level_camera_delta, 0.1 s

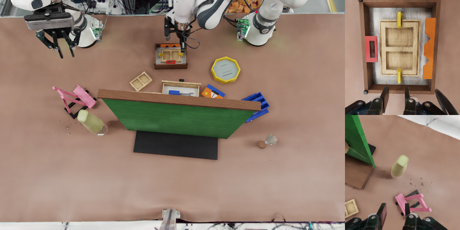R -390 612 455, -8 93 -37, -93 -20 -30, 31. L 44 946 731, 2 100 -1, -1 1 100, 26. Camera 1042, -1 94 34, 100 2 0

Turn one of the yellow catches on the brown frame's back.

R500500500500500500501 L484509501501500501501
